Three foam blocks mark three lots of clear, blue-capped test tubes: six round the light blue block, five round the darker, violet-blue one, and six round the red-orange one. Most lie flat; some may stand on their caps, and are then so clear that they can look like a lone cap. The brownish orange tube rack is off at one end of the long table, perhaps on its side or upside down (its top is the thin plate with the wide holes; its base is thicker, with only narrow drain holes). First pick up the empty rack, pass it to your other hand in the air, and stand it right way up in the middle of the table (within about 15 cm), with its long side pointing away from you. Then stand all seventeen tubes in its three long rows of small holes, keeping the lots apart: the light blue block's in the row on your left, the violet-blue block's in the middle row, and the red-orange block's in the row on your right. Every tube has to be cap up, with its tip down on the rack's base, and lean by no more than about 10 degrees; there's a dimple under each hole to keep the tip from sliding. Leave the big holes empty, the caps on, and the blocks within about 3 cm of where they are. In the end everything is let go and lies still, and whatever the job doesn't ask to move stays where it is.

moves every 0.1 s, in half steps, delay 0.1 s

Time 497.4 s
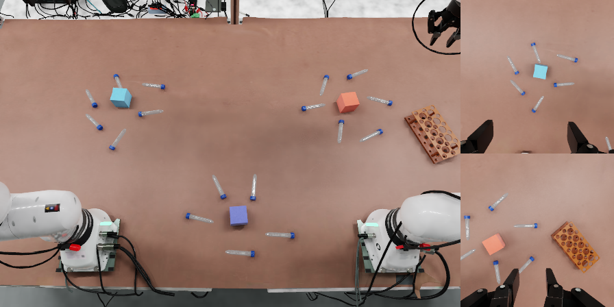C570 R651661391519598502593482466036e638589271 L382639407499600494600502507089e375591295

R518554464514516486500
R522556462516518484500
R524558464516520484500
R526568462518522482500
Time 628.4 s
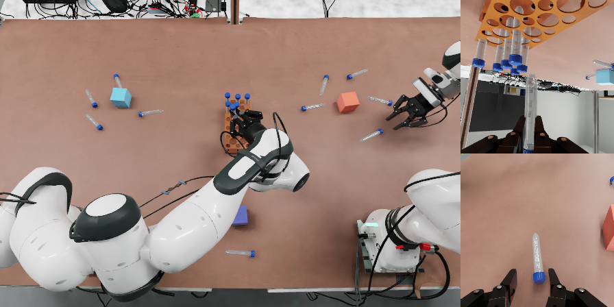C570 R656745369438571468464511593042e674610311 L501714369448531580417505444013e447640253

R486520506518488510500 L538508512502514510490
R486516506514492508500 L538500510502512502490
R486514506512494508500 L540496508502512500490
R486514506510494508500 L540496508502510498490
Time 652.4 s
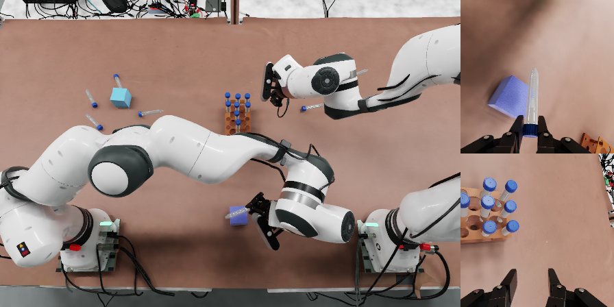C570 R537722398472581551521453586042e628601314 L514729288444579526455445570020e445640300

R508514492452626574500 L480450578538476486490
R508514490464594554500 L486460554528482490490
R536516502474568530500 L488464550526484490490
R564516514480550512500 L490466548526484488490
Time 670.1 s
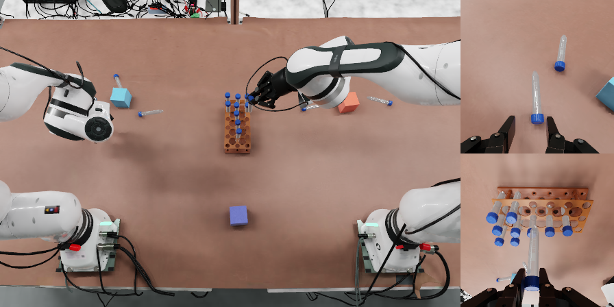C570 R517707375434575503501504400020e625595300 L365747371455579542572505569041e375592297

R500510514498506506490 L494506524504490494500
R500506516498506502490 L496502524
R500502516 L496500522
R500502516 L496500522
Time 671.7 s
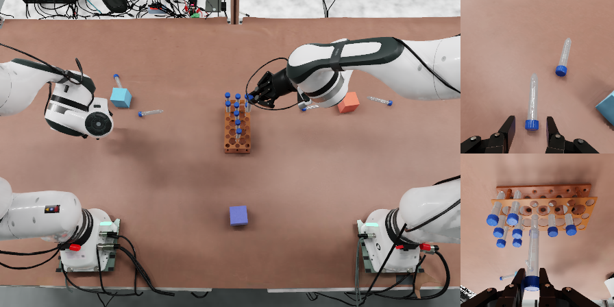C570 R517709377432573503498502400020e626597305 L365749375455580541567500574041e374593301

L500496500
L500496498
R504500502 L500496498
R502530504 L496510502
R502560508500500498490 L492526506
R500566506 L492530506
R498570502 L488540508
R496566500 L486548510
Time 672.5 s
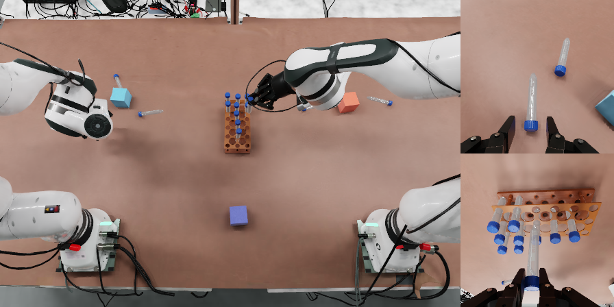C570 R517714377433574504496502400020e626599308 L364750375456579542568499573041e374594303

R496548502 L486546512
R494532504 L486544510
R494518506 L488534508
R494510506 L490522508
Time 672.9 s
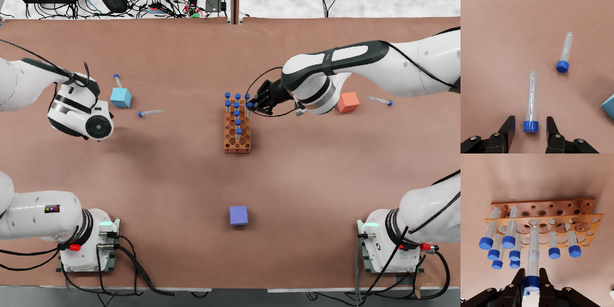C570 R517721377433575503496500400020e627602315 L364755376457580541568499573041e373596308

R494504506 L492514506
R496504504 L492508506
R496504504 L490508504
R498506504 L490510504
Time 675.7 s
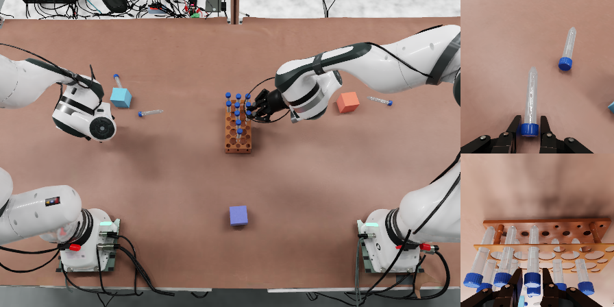C570 R517737377433574503498502400029e627613329 L362759377455579541568500574023e369599313

R502496500 L500500498500500500479
R504498500 L500500498500500500479
R504498498 L500500498500500500479
R504498498
R504498498
R504496498
R504496498
R504496498
R504496498
R502498498
R502498498
R502498498
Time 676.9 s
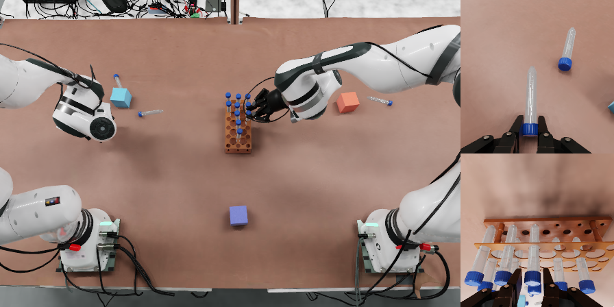C570 R516737378433574503498502400029e627613329 L362759377455579542568500573020e369599313

R502500496
R502500496
R502502496
R502502496
R502502496
hold
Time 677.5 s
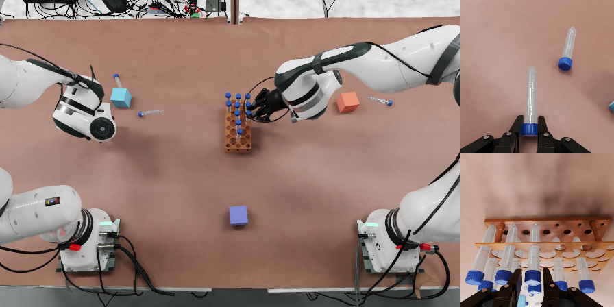C570 R517736378433574503498502400029e627613328 L362759377455579541568500573020e369599313

hold
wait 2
R500472500 L500482500
R500448500 L500464500
R508438502502500488513 L516448504496490498490
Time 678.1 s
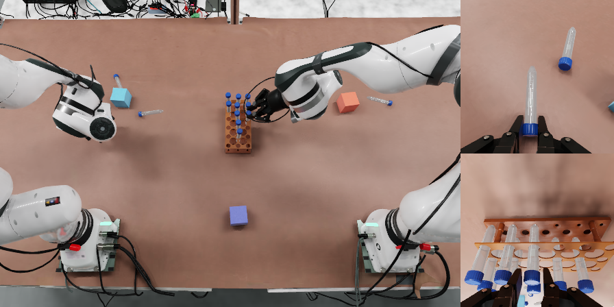C570 R517735378433574503498502400029e626612327 L362759377455579542568500573020e369599313

R520436504506498474513 L532432506492480496490
R538450504508498464512 L558422510486472490490
R548462502510498460500 L576416518486470484490
R546474498508500468500 L572428520490476484490
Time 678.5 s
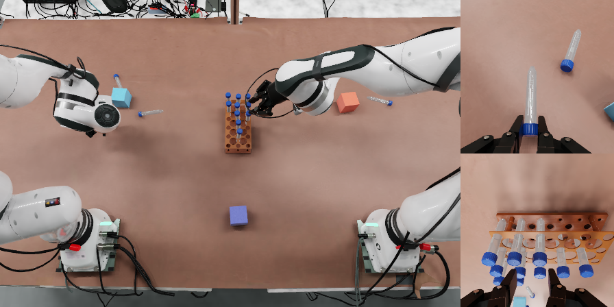C570 R519728380440580504499504400042e622604316 L366753376452582530559505581020e372596308

R552492502506498470500 L576438518490478482490
R558508508504498470500 L582448514490478478490
R556518512502498470500 L580456512488480478490
R554524514502498472500 L584456513490480476490
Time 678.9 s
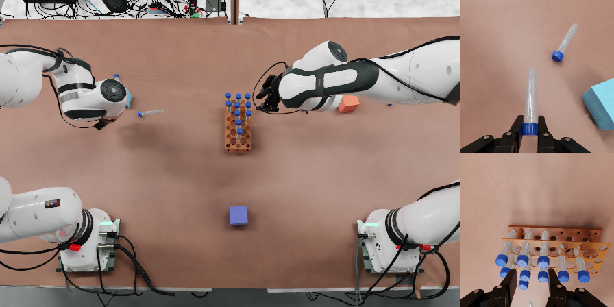C570 R526723381454588507500508400042e619598305 L378746377456588518549506587020e376594302

R552524512504496472500 L588456513488480476490
R550526510504494472500 L588456513488480476490
R550526508504494470500 L592456513490482476490
R548528508504496470500 L596456513490484474490
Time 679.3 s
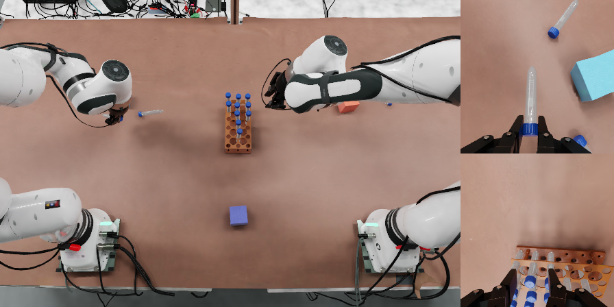C570 R535725384466594509502510401042e619598303 L391742377466594508540507591020e378593300

R548528508504496470500 L596458511490484472490
R546530510504494470500 L598458511490486472490
R546532512502494470500 L598458513492486470490
R544534514502494470500 L600460513492488470490
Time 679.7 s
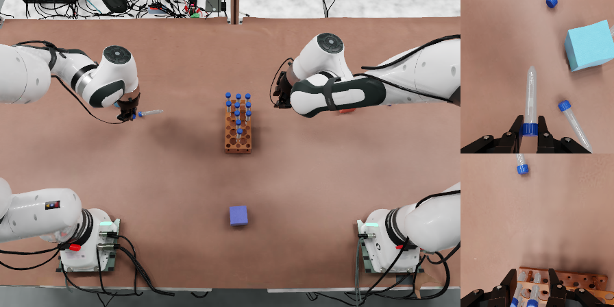C570 R543727385480597511504512401042e619597302 L405739377479598500533508594020e380593300

R542534518502494470500 L602460513492488468490
R540536520504494470500 L604462513494488468490
R536538522504494470500 L604462515494488466490
R534542522502492470500 L606464515494490466490
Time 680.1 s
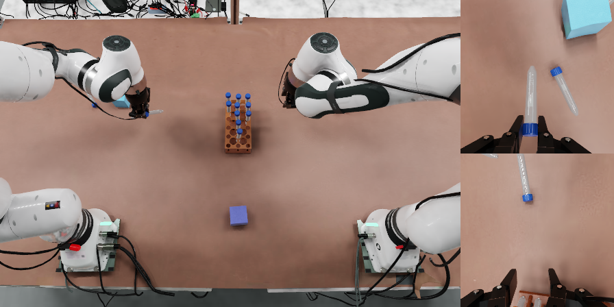C570 R552729387494599512507512401042e618597302 L419735377493600495528507596020e381593299

R532546524502492468500 L608464515494490464490
R530550526502492468500 L608466517494490464490
R528556530502492468500 L610466517494490462490
R524560530500492470500 L612468521496490462490
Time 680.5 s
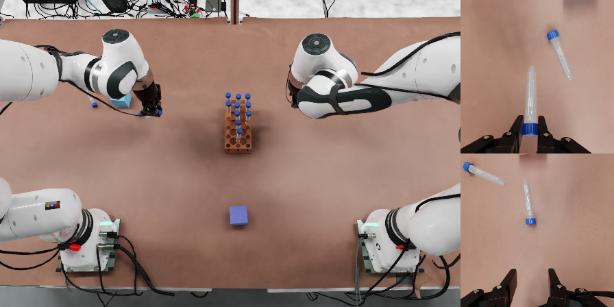C570 R560730388508599513510512401042e618598302 L433731376508599492525506597020e382593299

R524564532500492470500 L612468523496490462490
R522564532500492468500 L612468525498488460490
R520564532502492468500 L612466529500488458490
R516564530502492468500 L610466531500488458490
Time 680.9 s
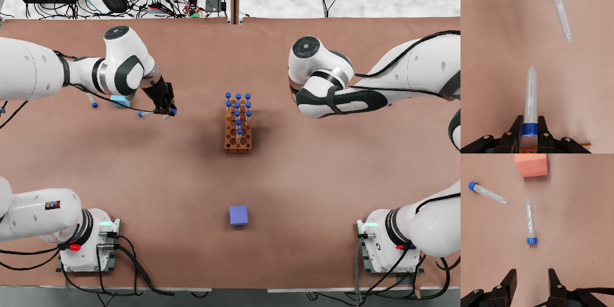C570 R567733390522597513513511401042e615599305 L448727375524596489521506597020e382593300

R512562528500492468500 L608464531502488460490
R510562528500492466500 L606462533502486460490
R508562530500492466500 L606462535502486458490
R506562530500492466500 L604460535504486458490
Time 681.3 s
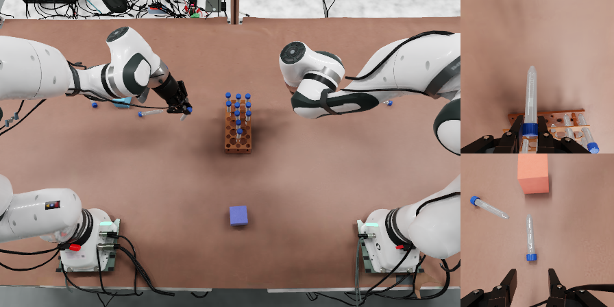C570 R572736391535593513515508401042e612602308 L464723374540591489518504598020e383594302

R504562528500492468500 L602458535504486458490e500514532
R504562528502492468500 L602458535504484458490
R500562528502492466500 L600456535504484460490
R498560526500492468500 L596458533504484462490
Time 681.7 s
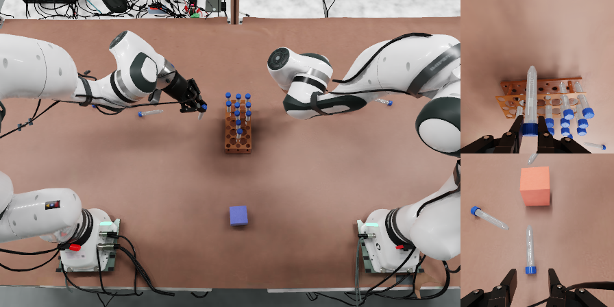C570 R575739392548587513516505401042e607606311 L478719374557582490514502599020e383595305

R494558526500490470500 L586460533504484466490
R492556526500490474500 L572466536504484470490
R492550524502492482500 L548474538504486478490
R492548522502492482500 L538476538504488482490
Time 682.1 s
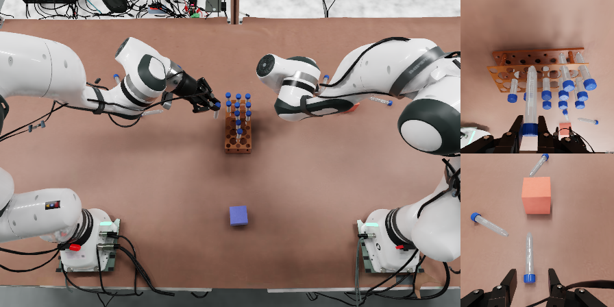C570 R576741392558581512518502402042e602611314 L490714374568573493509501600020e384597308

R494546522502492482500 L532476538504488484490
R494546520500492482500 L530476538504488482490
R490548520500492482500e450552520 L528478538504488484490
R490548520500492484500e450552518 L524480536504488484490
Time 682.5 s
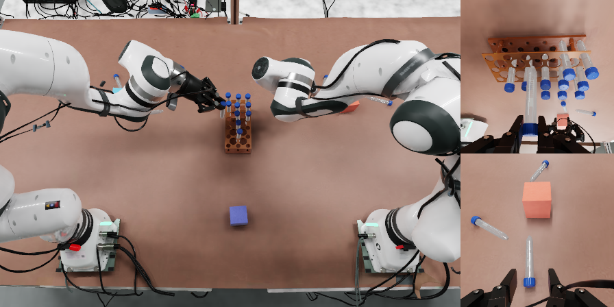C570 R577742392562577512518501402042e599613315 L494713374572569494507501600020e384597310

R490548520500492484500 L522480538504488486490
R488548516500492484500 L522480538504488486490
R488548514498492484500 L522478538504488486490
R490548516498492488500 L516482538504488488490
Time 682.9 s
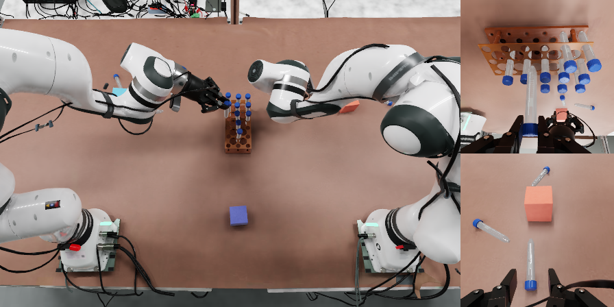C570 R577742393566574513518501402042e596615315 L497712373575566495506500600020e384598311

R490548516498492490500 L510484538504490490490
R490546516498492492500 L504486538504490492490
R492544516498492492500 L502486538504490494490
R490544516498492494500 L500486536504490494490
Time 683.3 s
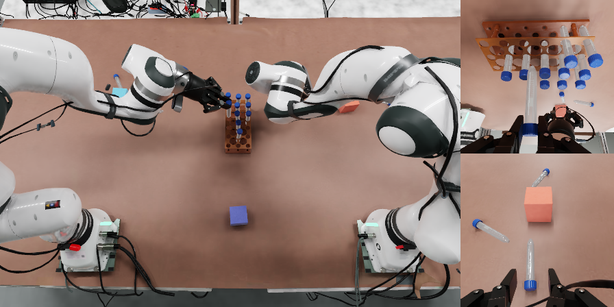C570 R577743393568573513518501402042e595617315 L499711374576565496505500600020e384599312

R494542514498492494500 L500486536504490494490
R498538508498494494500 L500490530504494494490
R502530502498496496500 L502494520
R504518500 L502498510
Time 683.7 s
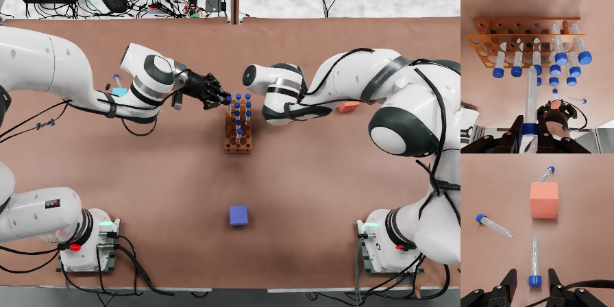C570 R575747395569571515521500402042e593620317 L499710377577563500502498600020e383599313

R502506500
R502496500
R500492498
R500492498
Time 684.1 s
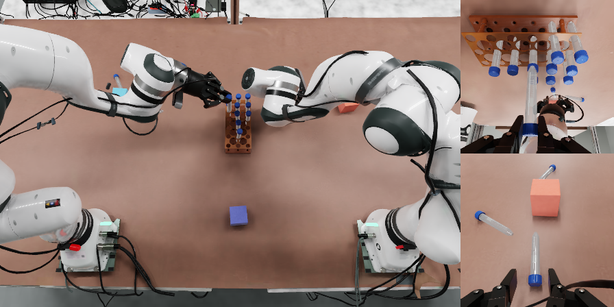C570 R576749395570570515521500402042e591622318 L499710378578562500501498600020e382600314

R502494496
R502494496
R502494494
R502494494
R504496494
R504500492
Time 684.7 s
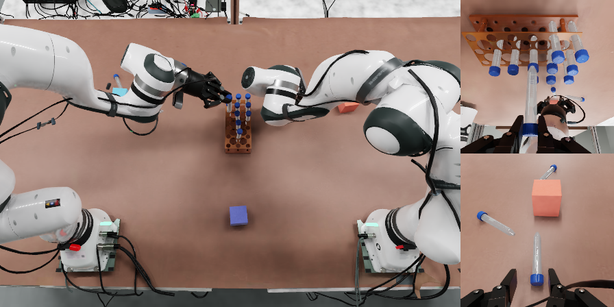C570 R575748396569571515521500402042e591621318 L499710378578562500501498600020e382600314

R506502492
R504502494
R502502496
hold
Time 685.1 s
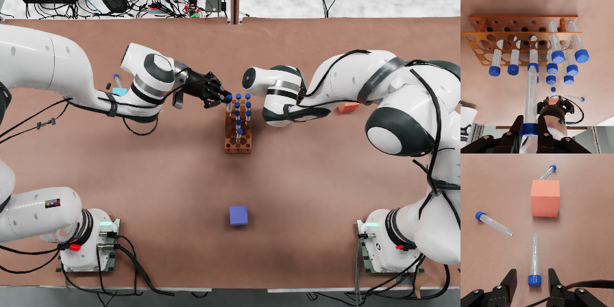C570 R576748395569571515522500402042e592621317 L499710378578562500502498600020e382600314

hold
hold
R506516502 L494530498
R512530504 L492560498
R514532504 L494562496
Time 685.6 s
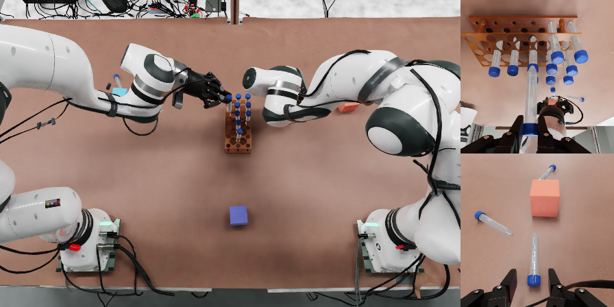C570 R576749395569571515522500402042e592620317 L499710378578563501501497600020e382600315

R516538506 L500566498
R516542508 L508562500
R512542510 L510550504
R510542512 L512540506496500496490
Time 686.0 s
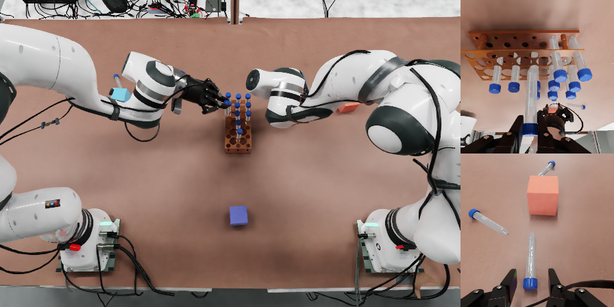C570 R578752394568572514522499402042e592621318 L497718377577564501502497600020e382602319

R506536512 L514526508496498496490
R502528512 L514518510
R500522512 L514512510
R498518512 L514510508
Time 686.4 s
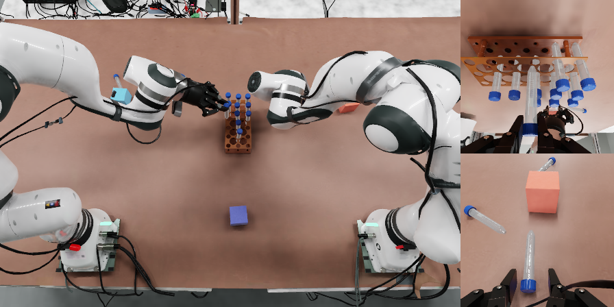C570 R580755394568572514522498402042e592622319 L497721377577564500501498600020e381605322

R498516512 L514510508
R498518512e482520502 L514512508
R498516510e482520502 L512516508
R496514510 L510518506
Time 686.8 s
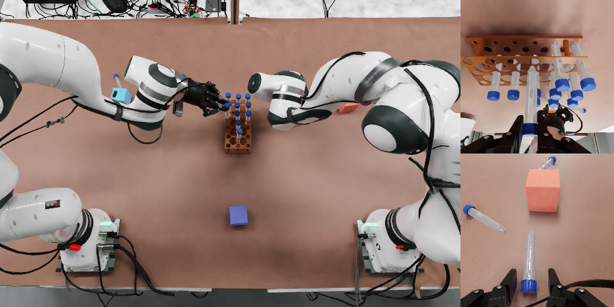C570 R580756395568571515522499402042e592623319 L497722377577563501501498600020e381605323

R492508504 L506518504
R490506500 L504516502
R490502498 L502516502
R492500498 L502514502
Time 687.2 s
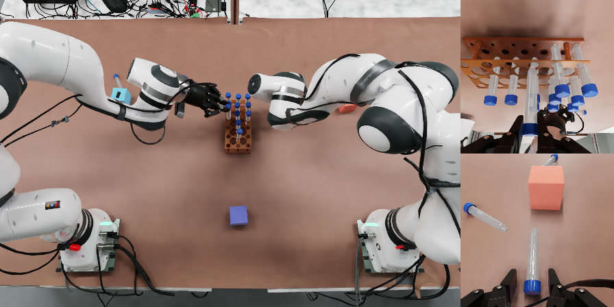C570 R580758396569571515522499402042e590625320 L498725378578563500501499600020e381608326

R494498498 L500518502
R494498496 L502520500
R494498496 L502528500
R494500494 L502532500
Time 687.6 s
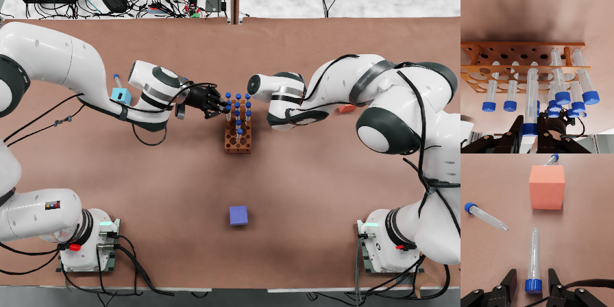C570 R580758396569571516522500402042e590625320 L498727378578563500501499600020e381610328

R496500494 L502528502
R500502496 L502526502
L504522504
Re492504494 L504518502
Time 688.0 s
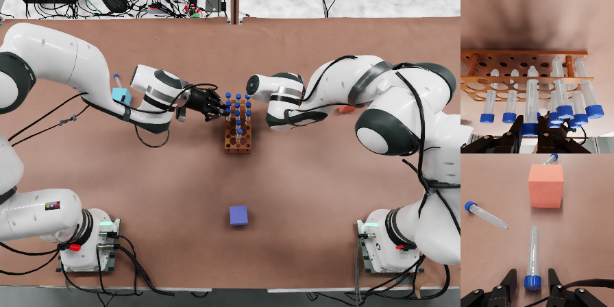C570 R579758396569571515522500402042e589625319 L498732378578563500501499600020e381613331

Re492504494 L504516502
L504516502
L502516502
L502510502
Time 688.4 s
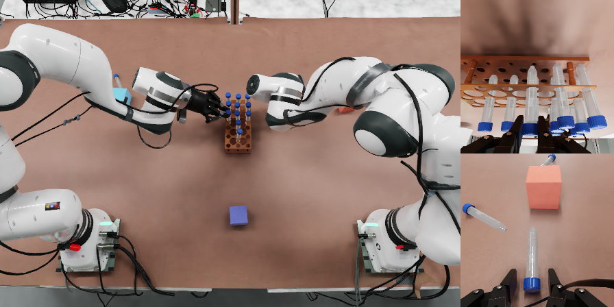C570 R580758396569571515520501402042e588625319 L498736378578563500501499600020e381616334

L502504502
hold
R502500500498500500460 L502496502500500498514
R500500500498500500460 L500496502500500500508
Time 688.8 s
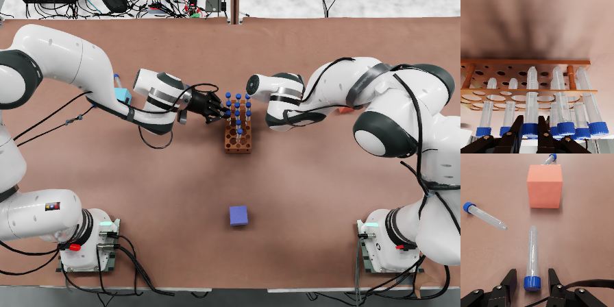C570 R580758396569571515521500402041e588625318 L498737378578563500501499600020e381617335

R500500500498500500460 L500496500500500500508
R500500500500500498476
R500500500500500498480
R500500500500500498480
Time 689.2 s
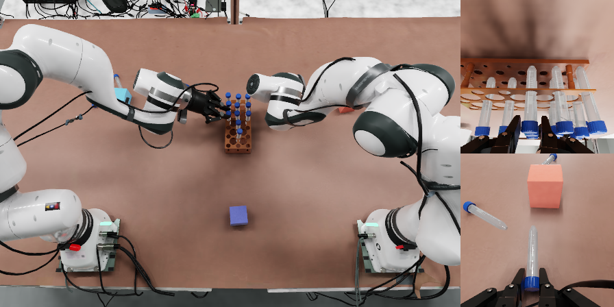C570 R580758396569571514521500402020e588625318 L498737378578563500501499600028e381617335

R500498500500500498480
hold
hold
hold
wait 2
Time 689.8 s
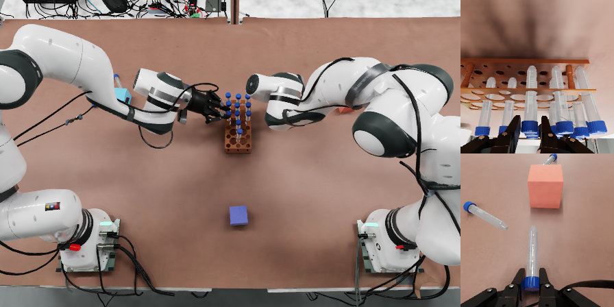C570 R579758396569571514521499402020e588626319 L498737378578563500501499600028e381617335

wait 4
R502480498 L500472498
R502464498 L500446498
R494446496500500514490 L476430502508504508513
R488432494500502526490 L450422504518508516513
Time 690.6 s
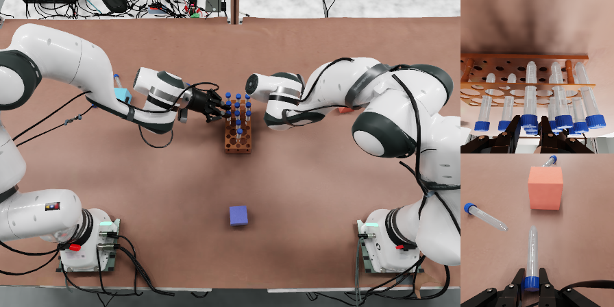C570 R579757396570570514521499402020e588625318 L499734379578562501500498600028e381615333

R482426486500502532490 L416440503520510522513
R486428478500502534490 L392458497518512524500
R488436470500502534490 L380474497516512524500
R494454466498502528490 L398488495510508518500
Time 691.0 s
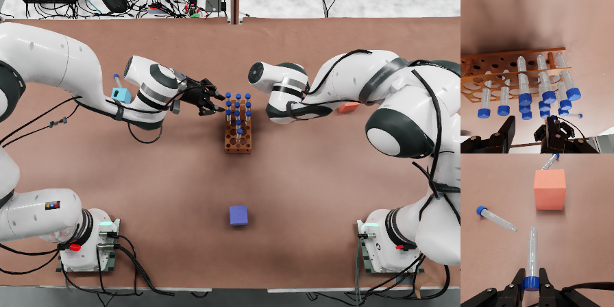C570 R575749398562577515520503402020e593619316 L492725381573568505505488599041e382605322

R488458464498500528490 L400496499510508518500
R480458462498500528490 L400500501510510518500
R472454462498502530490 L392500503512512520500
R480458466498502526490 L410498503510510516500
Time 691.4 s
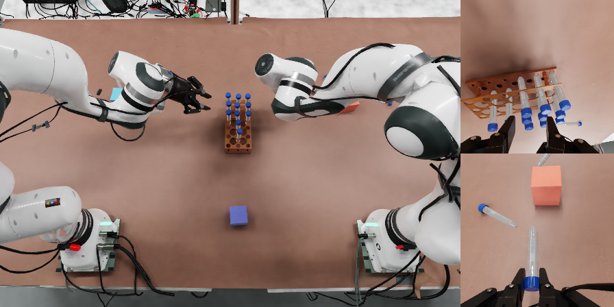C570 R572743395553584514519505402020e598612312 L479724382567574508509482598041e381599313

R478454466498502526490 L406498503510510516500
R476454466498500528490 L404500503512512518500
R470452464500500530490 L394502505514514520500
R478460468500500526490 L410502503510512516500
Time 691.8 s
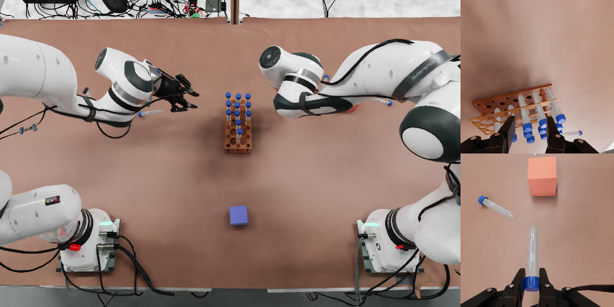C570 R567738393544589513518506402020e602608309 L467724384561578510513477596041e381596307

R478458466500502526490 L408502501510514516500
R474456464498502528490 L404502503512514518500
R468454464498502530490 L394504505514516520500
R478460468500500524490 L412502501510514518500
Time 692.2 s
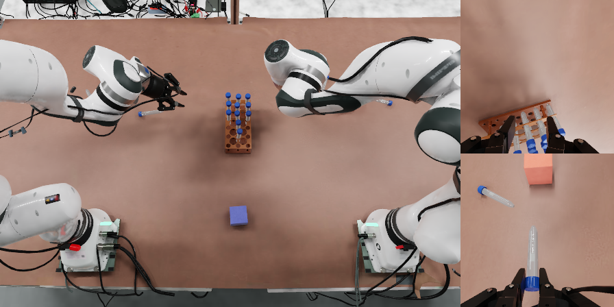C570 R562734391534593512516507402020e605604306 L455725386556582513519473594041e381594302

R478458468500502524490 L410504501510514518500
R474458466500502526490 L406504501510516518500
R468454464500502530490 L396506505512518520500
R476460468500500524490 L412506501508514516500
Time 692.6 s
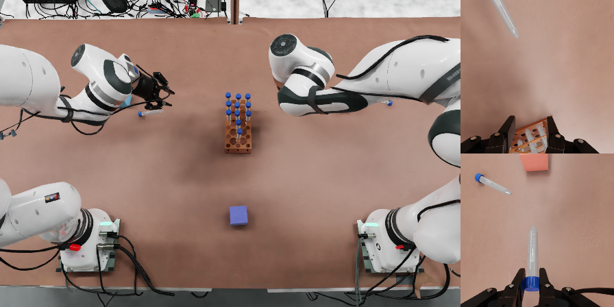C570 R556729388525596511514508401020e608601303 L443726388549586515525469592041e381592298

R478458468500502524490 L410506501508514518500
R474458466500502526490 L408508501508516520500
R468456466500502528490 L398508503510518522500
R478460470500502522490 L414506503508514518500
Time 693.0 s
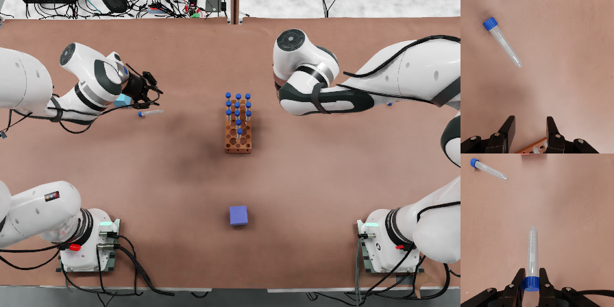C570 R550725385514598510512509401020e611599301 L431727390543589517532467589041e380592296

R480460470500502522490 L410508505508514518500
R476458468500502526490 L406510505508516520500
R470456466500502528490 L396512507510516522500
R480462472502502522490 L412510507510514518500
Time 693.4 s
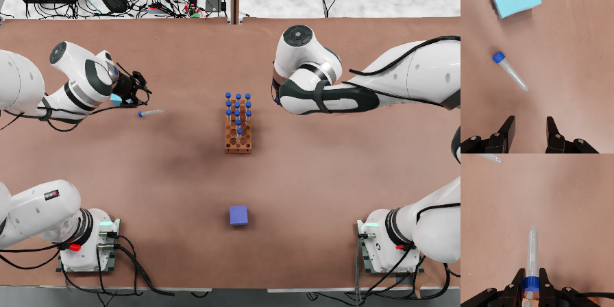C570 R544721382504600509511508401020e613597298 L419729391537591518539467586041e379591295

R480462470502502522490 L410512507510514520500
R476462470502504524490 L406514507510516522500
R472460468500504528490 L396516509510516524500
R484466474502504522490 L414512505506514520500
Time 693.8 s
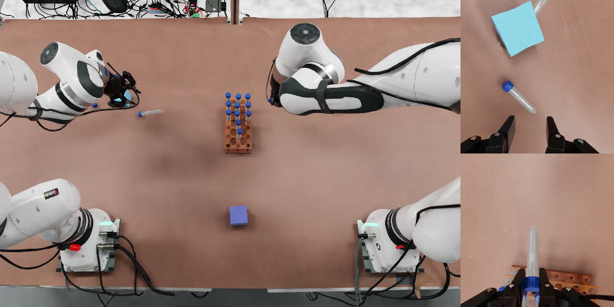C570 R538717379493599508509508401020e615596296 L407730393530593521547467582041e378591295

R486466474502502522490 L412516505506514520500
R484466474500504522490 L410518507506516520500
R478464470500504526490 L400522511508516522500
R486468476502504520490 L418522506506514518500
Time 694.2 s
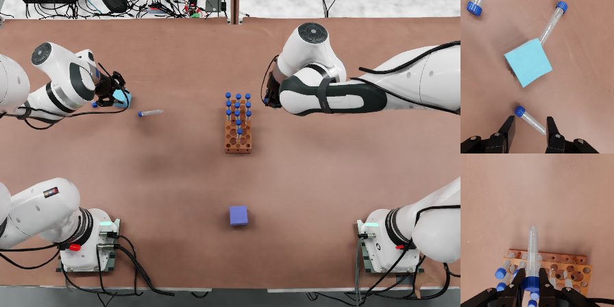C570 R532714377483598506507507400020e616595294 L395732395522595523554469578041e376591295

R486468476502504522490 L416526509504516518500
R486468476500504524490 L416532511504518520500
R482468474500504526490 L408538515504518522500
R482468474500504528490 L402544517504516524500
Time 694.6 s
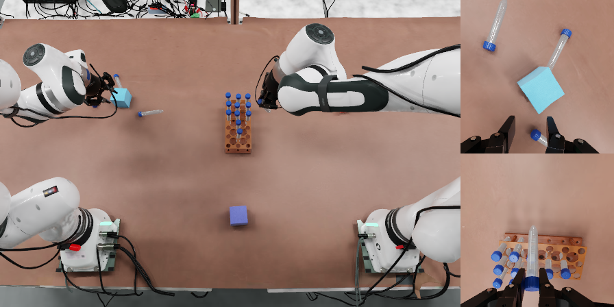C570 R526712374472596504505506400020e617594293 L382733396513596525562472573041e374592296

R480470474500506530490 L404548517504516524500
R488474478500504526490 L422546514504512518500
R492480480500506526490 L436546512504514520500
R496484482500506526490 L446544512502514520500
